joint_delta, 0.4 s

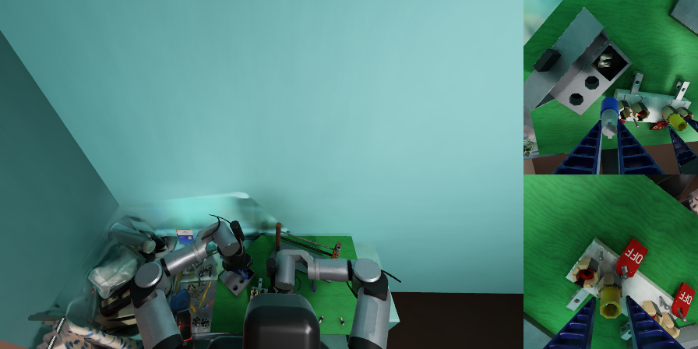R joints -89 -45 78 -108 -82 78 142, 329 -46 139, -2 0 -100, -55 84 1, 35. L joints -83 57 -65 -94 96 82 27, 395 112 202, 1 -17 -98, 11 -98 17, 18. Camera -65 0 1267, 71 3 -71, 2 -100 -2

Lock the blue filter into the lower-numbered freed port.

R516417423442457486398501 L594574561431560389561482
